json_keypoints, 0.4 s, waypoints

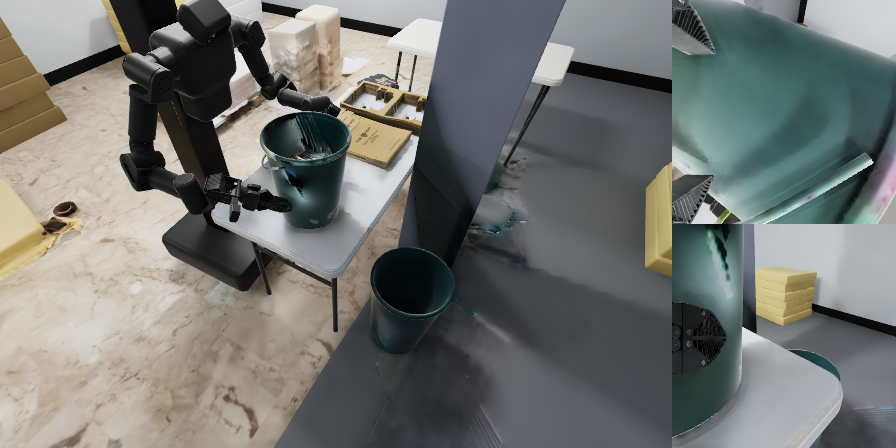R 489 -212 148, 74 51 -45, -31 -34 -89, 0. L 430 39 199, 30 -95 0, -83 -26 49, 108. Camera 1067 -845 1010, -34 57 -75, 86 51 -1
{"right": {"points": [400.8, -272.6, 201.6, 492.1, -208.2, 156.8, 486.0, -214.9, 139.0]}, "left": {"points": [394.1, 153.5, 199.1, 376.8, 22.3, 230.5, 483.4, 55.7, 168.1]}}

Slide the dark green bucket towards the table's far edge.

{"right": {"points": [398.0, -242.4, 222.6, 486.4, -171.0, 182.7, 481.3, -177.7, 164.5]}, "left": {"points": [394.4, 145.0, 200.4, 374.9, 14.6, 233.9, 481.8, 45.2, 170.4]}}
